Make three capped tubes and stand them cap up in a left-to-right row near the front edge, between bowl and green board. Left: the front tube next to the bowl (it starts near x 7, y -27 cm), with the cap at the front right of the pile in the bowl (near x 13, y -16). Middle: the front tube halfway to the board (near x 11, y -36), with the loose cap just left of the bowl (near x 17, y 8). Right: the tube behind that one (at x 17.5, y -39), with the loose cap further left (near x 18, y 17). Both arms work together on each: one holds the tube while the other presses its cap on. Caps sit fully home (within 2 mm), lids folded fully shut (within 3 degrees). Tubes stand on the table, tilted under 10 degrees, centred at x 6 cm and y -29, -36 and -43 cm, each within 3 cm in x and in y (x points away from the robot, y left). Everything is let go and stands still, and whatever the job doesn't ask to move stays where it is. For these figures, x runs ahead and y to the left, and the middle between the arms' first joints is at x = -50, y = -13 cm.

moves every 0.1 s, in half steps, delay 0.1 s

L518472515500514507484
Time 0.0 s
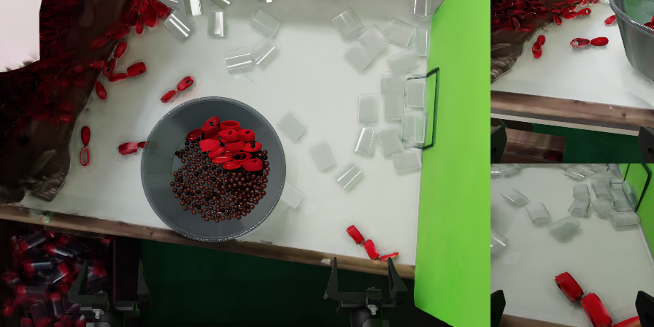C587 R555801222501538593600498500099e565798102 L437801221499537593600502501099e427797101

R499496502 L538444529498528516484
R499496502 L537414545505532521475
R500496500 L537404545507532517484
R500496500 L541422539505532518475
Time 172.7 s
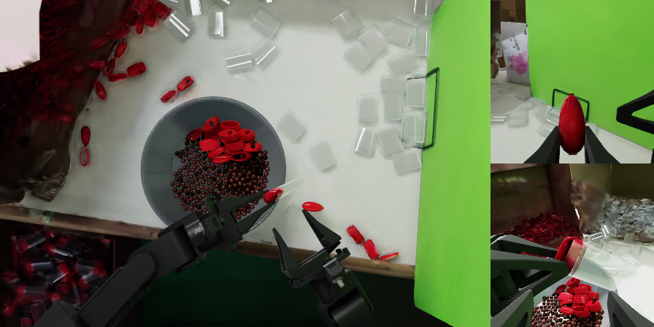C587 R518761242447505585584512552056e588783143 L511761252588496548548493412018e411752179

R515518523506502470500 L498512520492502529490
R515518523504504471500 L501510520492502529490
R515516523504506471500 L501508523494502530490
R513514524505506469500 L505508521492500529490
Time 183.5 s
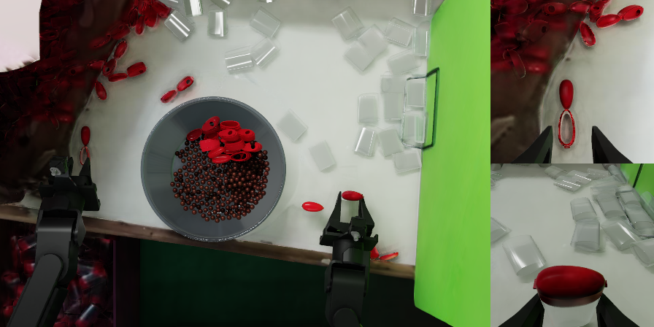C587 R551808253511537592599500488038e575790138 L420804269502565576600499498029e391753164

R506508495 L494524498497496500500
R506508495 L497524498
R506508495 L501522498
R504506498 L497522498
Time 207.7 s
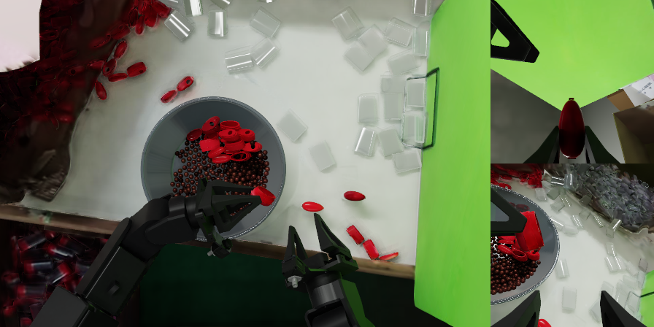C587 R525755242477543587581458541045e585777156 L506759252595481525500579562018e416750183

R543544547483524510500 L491488491483502483500
R537540548484522508500 L492492484484504484500
R537538548485522507500 L491494481485504482500
R536532553487520508500 L488494486483502483500
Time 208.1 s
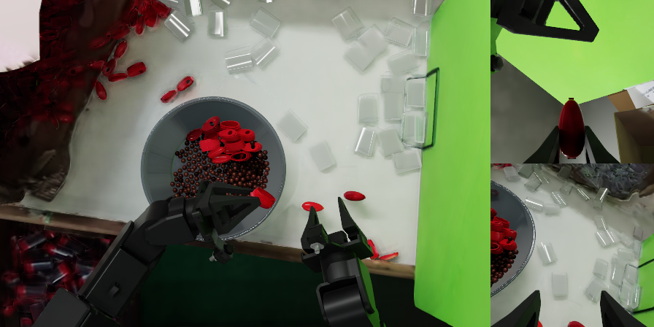C587 R534762249490551586590467530045e582779156 L506756251593473525510584554018e416752182

R538534551487520508500 L488490486484504484500
R540536550487522508500 L488488482485504482500
R538536551486522510500 L488488486482504480500
R533534550489520509500 L490492483485504482500
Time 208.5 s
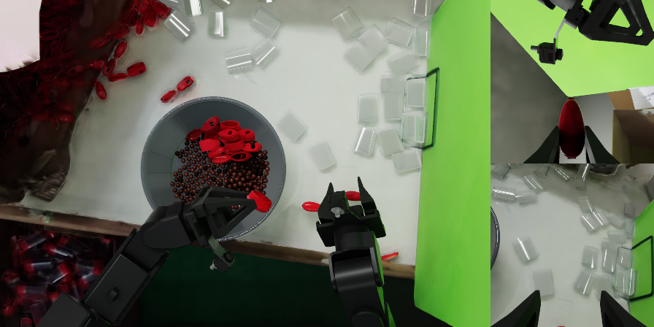C587 R543769258500557582595474518045e579778159 L504753249589464527523587543018e415754180

R534538549487522508500 L492490484485504482500
R535548547483522510500 L489486485481504479500
R526542540484518508500 L490488483484504484500
R525546537484520508500 L489488480485506482500
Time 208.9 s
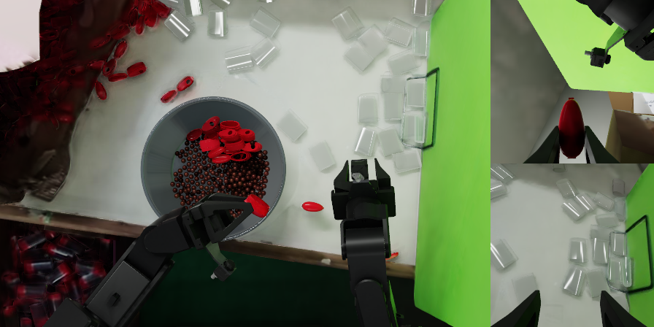C587 R552776267509564576598480505045e576775164 L504749247584455529536588531018e415757178

R524554539481522509500 L487486484482504477500
R514546529484516508500 L492492484486504485500
R512550525484516508500 L497492480485506482500
R513562526481520509500 L494484484480506476500
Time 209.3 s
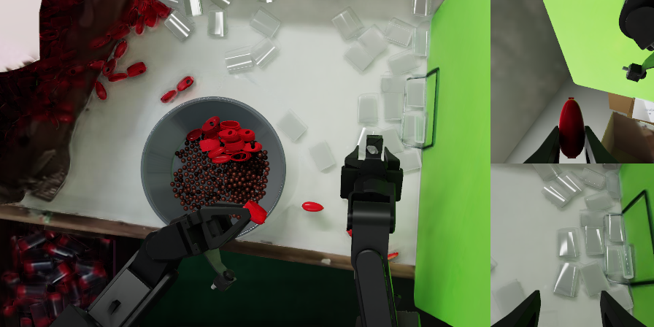C587 R557784273516572568599485493045e572773169 L503746245579448532548585520018e414760175

R505548521485514507500 L498492482487504484500
R500554514483514507500 L501494481485506482500
R502566514480518511500 L496492485480506476500
R494552513484512508500 L500494483487506484500
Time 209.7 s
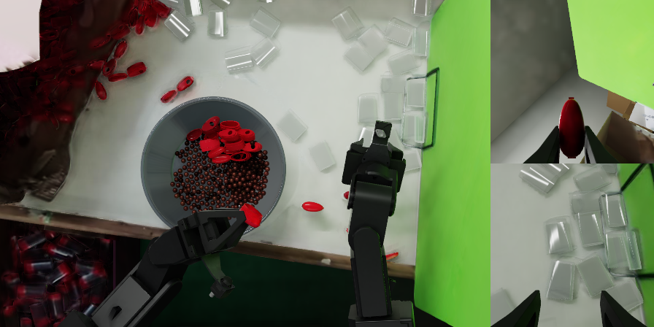C587 R561794277520579558598489481045e568770174 L501744244572441537560579508018e414763173

R488558504481512509500 L505496482485508482500
R489572502480514511500 L502490484482508477500
R484560501481510509500 L508492481488506482500
R485532497489504505500 L513494478486508478500e518532478
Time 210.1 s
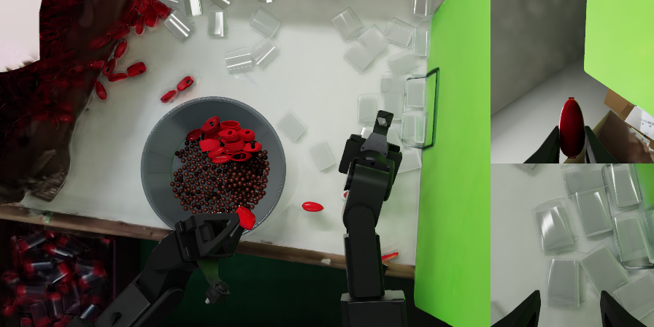C587 R561805278521586547596491473045e564766178 L499743243566437541570572498018e414766170

R488510499 L511494478481512472500
R489500502 L510496475479512471500
R489500502 L510500475479512471500
R489500502 L509498477480512469500
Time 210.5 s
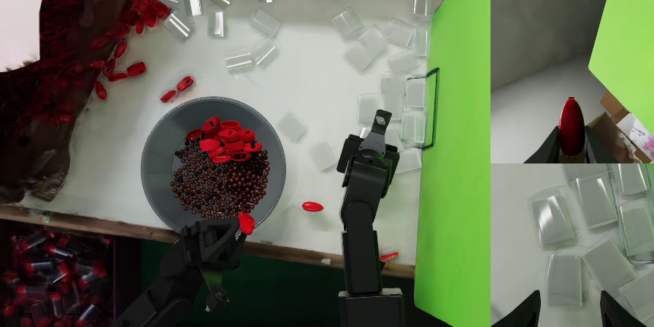C587 R561807277521587545596491472045e562765180 L499743241557433548581557484018e416772166

R489500502 L513502478479512471500
R490500503 L513506478479512471500
R493500503 L512506479480514469500
L512510479480514469500
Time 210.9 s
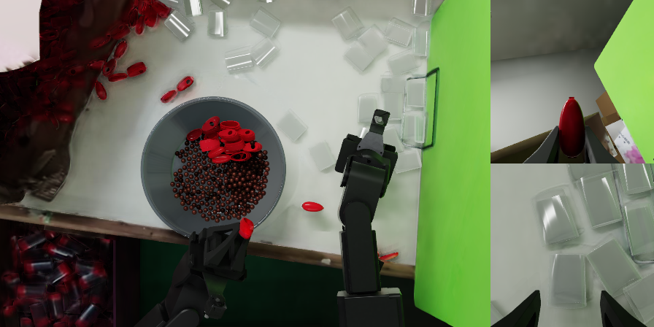C587 R560807278520587545596492472045e562765180 L500745239547431555588536470018e420777162

L512510479480512469500
L512514479480512469500
L515516479480514469500
L515518482479514471500
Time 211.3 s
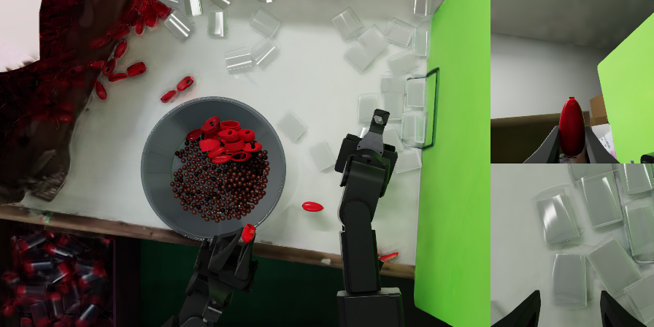C587 R560807278520587545596492472045e562765180 L501749236537431562590511458018e425782157

L513516482480512469500
L511516481480512469500
L513518482480514469500
L511518481482512470500
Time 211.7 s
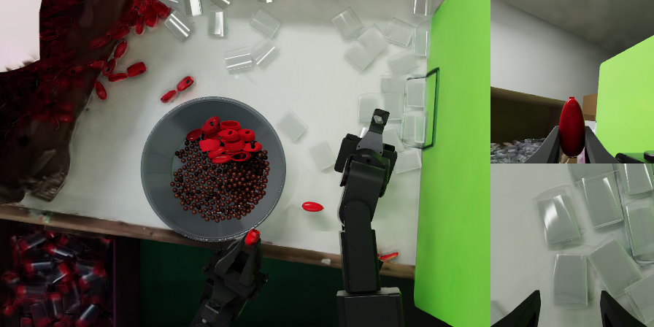C587 R559807278520587545596492472045e562765180 L503753234529434570586485450018e430786152

L512518484482512470500e533526460
L514514483481512472500e532524461
L509514487483508476500
L508508486489508480500
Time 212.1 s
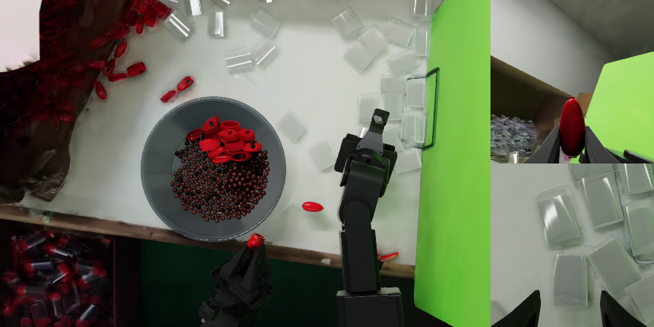C587 R559807278520587545596492472045e562765180 L505758232523439576576462447018e434790146

L504504491494504488500
L507504490492504487500
L507504490488506482500
L509506487489508480500
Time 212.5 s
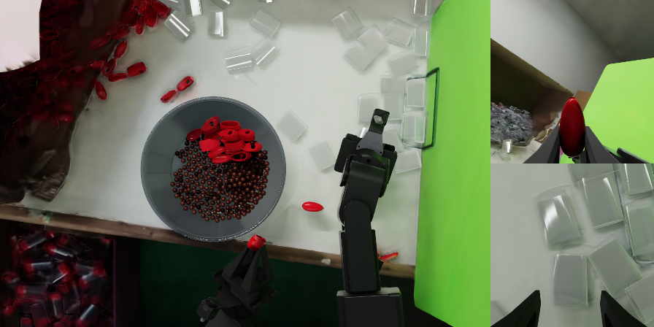C587 R559807278520587545596492472045e562765180 L505760232520443579570452448018e436792144

L508506486492506484500
L504502491496502492500
L503496492
L503494495
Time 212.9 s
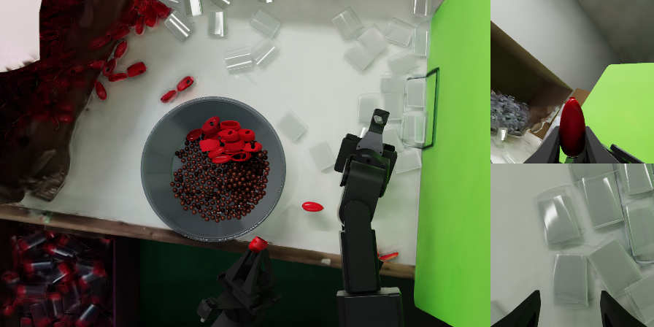C587 R559807278520587545596492472045e562765180 L506761231519445581565445448018e437793142

L503494495
L503494495
L503494495
L503494495
L503496495
hold
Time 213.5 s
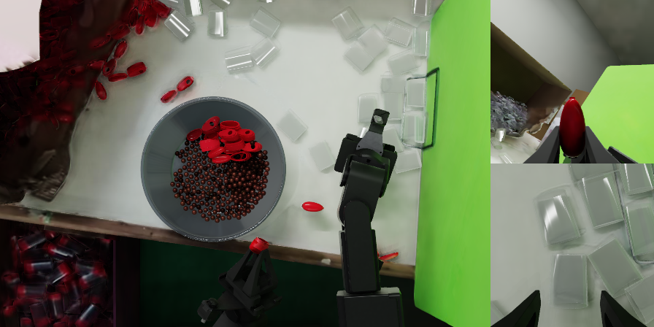C587 R559807278520587545596492472045e562764180 L506761230518445581565444448018e438793141

hold
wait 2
R500506503
R501510506
R499510504
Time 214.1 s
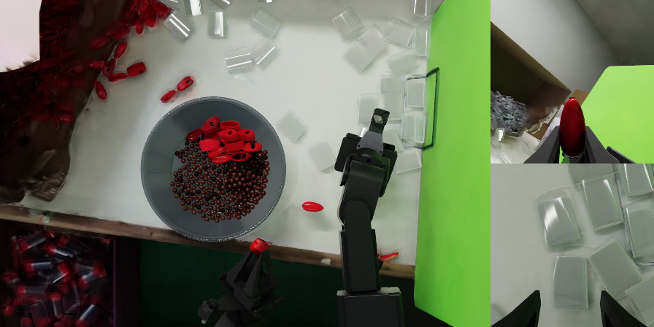C587 R559808278520587545596492472045e562764180 L506761230518445581564444448018e438793141

R500512503
R501514506
R502514504
R500514503
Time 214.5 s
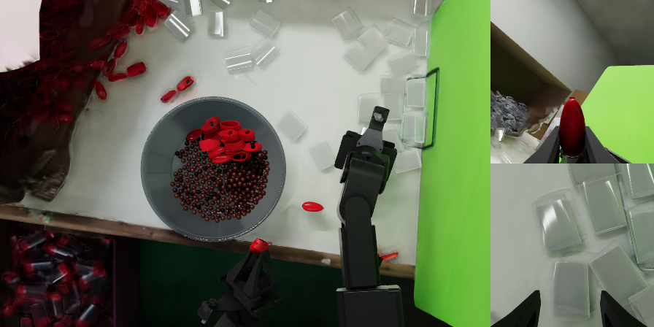C587 R560809280520587545596492472045e561763182 L506761230518445581564444448018e438793141

R502514504
R500512503
R499512502
R499514502
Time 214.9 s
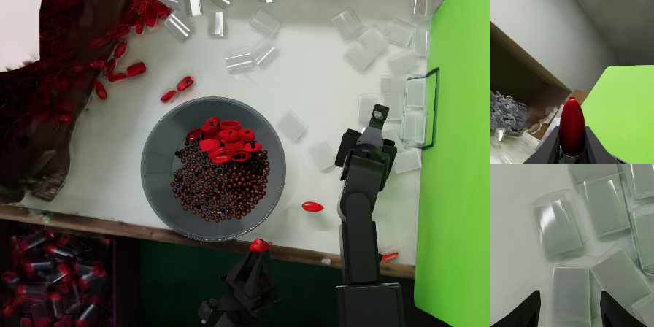C587 R560811281520587545596492472045e561761183 L506761230518445581564444448018e438793141

R500518500
R501518498
R500518497
R498516499
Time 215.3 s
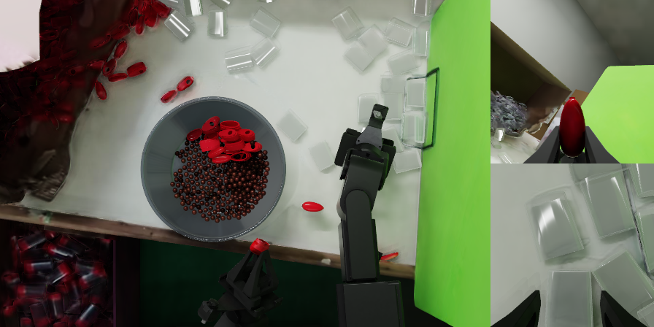C587 R560814281521587545596492472045e560760184 L506761230518445581564444448018e438793141

R497516498
R498516499
R500518497
R500516497
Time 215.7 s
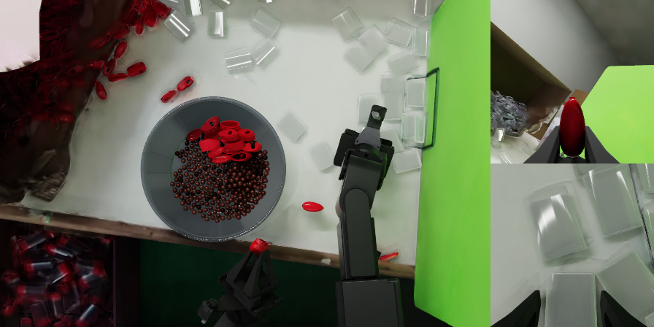C587 R560817281520587545596492472045e560759185 L506761230518445581564444448018e438793141

R500516497
R500500500
R500500500500500500500
hold
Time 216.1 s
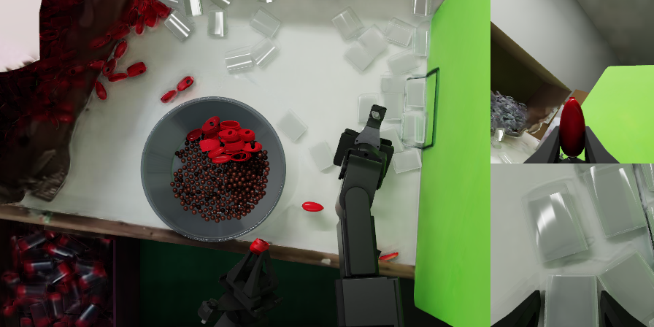C587 R560818281520587545596492472045e559758185 L506761230518445581564444448018e438793141

hold
hold
hold
Re518480510
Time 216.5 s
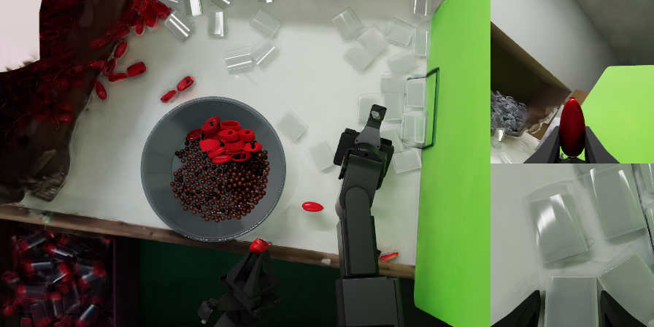C587 R560818282520587545596492472045e560757185 L506761230518445581564444448018e438793141

Re527466517
R500500500500500500500
R500500500500500500500
R477512494497504515500
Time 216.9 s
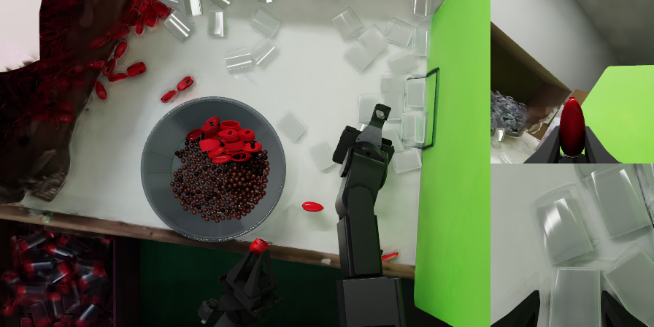C587 R558817282514588546594502467046e561757186 L506761230518445581564444448018e438793141

R492506497
R503506495
R503506495e509494501
R502504497e510494502
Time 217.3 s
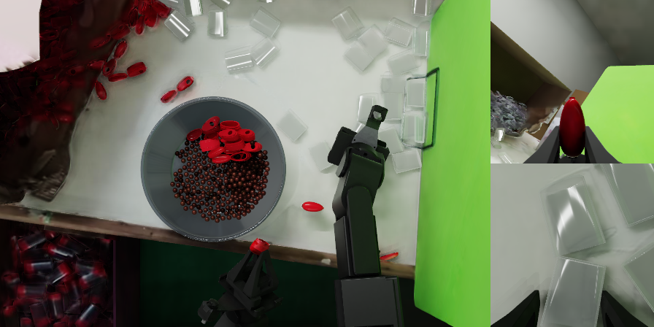C587 R555818281509589545593508465046e560757186 L506761230518445581564444448018e438793141

R508502499499496492500
R510504497
R510504497
R510502497
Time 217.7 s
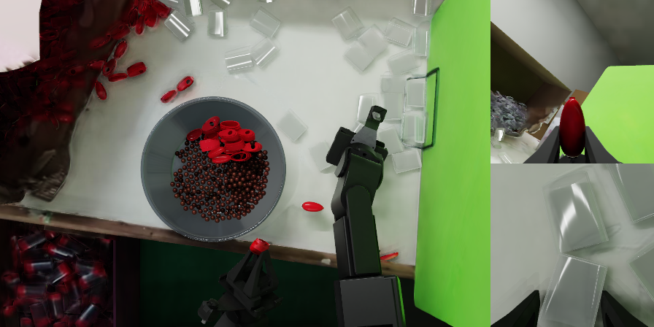C587 R554818281509589545593508465046e560756186 L506761230518445581564444448018e438793141

R505502496499498487505
R501500498499498477505
R496500499498498474508
R490498498498496474506
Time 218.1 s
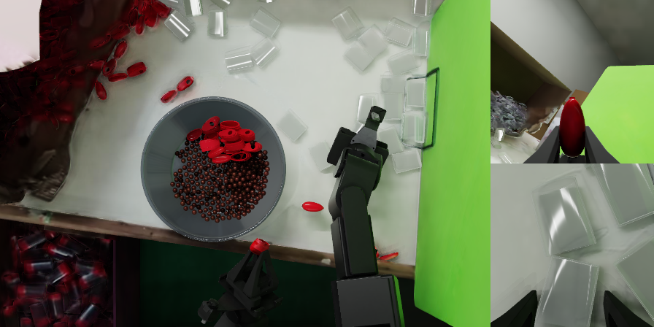C587 R556818281518588544593499465051e559755187 L506761230518445581564444448018e438793141

R500496503503496482500
R514502505506496492500
R520506502505496493500
R522504503505496493500
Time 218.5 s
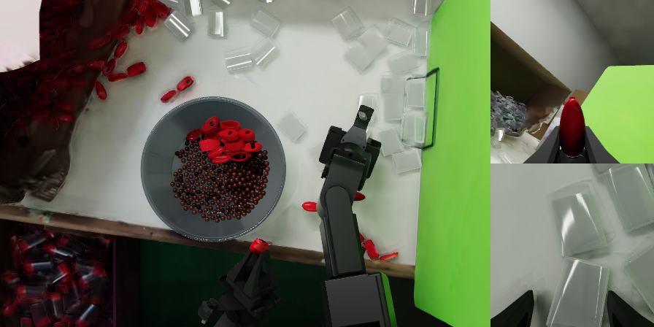C587 R554816282524585547594492467055e557755188 L506761230518445581564444448018e438793141

R527508504507494493500
R524510497503498495500
R521514491
R519508491497502498495
